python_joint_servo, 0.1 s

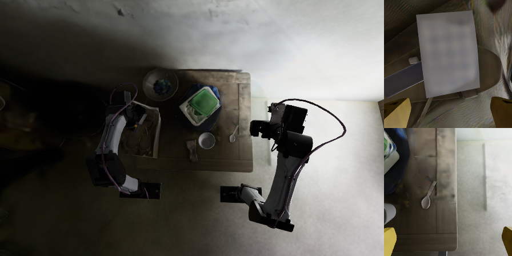R joints -13 78 97 -83 -6 -10, 280 -304 303, 46 0 -89, -1 -100 0, 94. L joints 6 99 74 -52 6 -53, 359 280 96, 22 -9 -97, 83 -51 23, 74. Camera 59 -27 1050, 26 3 -96, 4 -100 -2
right.servo_j([-0.219, 1.357, 1.699, -1.441, -0.096, -0.183])
right.gripper.move(0.094)
left.servo_j([0.106, 1.731, 1.289, -0.913, 0.109, -0.930])
left.gripper.move(0.074)

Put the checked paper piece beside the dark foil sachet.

left.servo_j([0.086, 1.793, 1.314, -0.916, 0.107, -0.932])
